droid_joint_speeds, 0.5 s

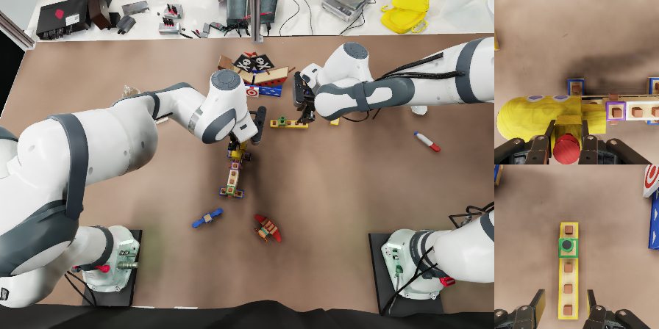R joints 6 27 27 -120 3 153 -63, 504 -171 87, 0 26 -97, 100 -2 0, 50. L joints -84 23 34 -118 -18 135 62, 368 72 133, -2 0 -100, -98 19 1, 31. Camera 10 0 946, 31 4 -95, 1 -100 -4

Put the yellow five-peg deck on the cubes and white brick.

[0.00, 0.00, 0.00, 0.00, 0.00, 0.00, 0.00, 0.43, 0.00, 0.00, 0.00, -0.01, 0.00, 0.01, -0.01, 1.00]
